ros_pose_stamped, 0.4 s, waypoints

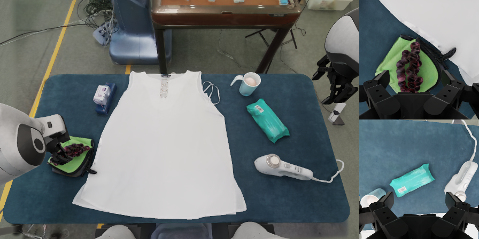R 466 -444 306, -5 -1 -100, -100 -2 5, 85. L 345 442 122, 2 -2 -100, -89 -45 -1, 85. Camera 151 3 837, 39 0 -92, -2 -100 -1
right_pose: {position: {x: 0.4659, y: -0.4442, z: 0.3056}, orientation: {x: 0.713, y: -0.701, z: -0.014, w: 0.020}}
right_gripper: {position: 0.0849}
left_pose: {position: {x: 0.3448, y: 0.4416, z: 0.1219}, orientation: {x: 0.852, y: -0.523, z: 0.012, w: 0.003}}
left_gripper: {position: 0.0846}

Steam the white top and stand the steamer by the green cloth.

right_pose: {position: {x: 0.4658, y: -0.4440, z: 0.3055}, orientation: {x: 0.713, y: -0.701, z: -0.015, w: 0.020}}
left_pose: {position: {x: 0.3256, y: 0.2612, z: 0.1358}, orientation: {x: 0.802, y: -0.597, z: 0.012, w: 0.020}}
left_gripper: {position: 0.0850}
